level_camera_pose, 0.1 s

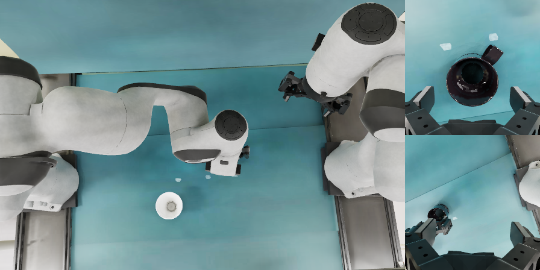R 238 779 268, 1 100 -2, 92 -2 -39, 85. L 64 1071 210, 1 100 0, -99 1 13, 85. Camera 1180, 0 97 24, 100 0 0
R560695317501600498592498461085 L516768303501600500401501513085

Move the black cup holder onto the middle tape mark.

L516770302499600500401499514085
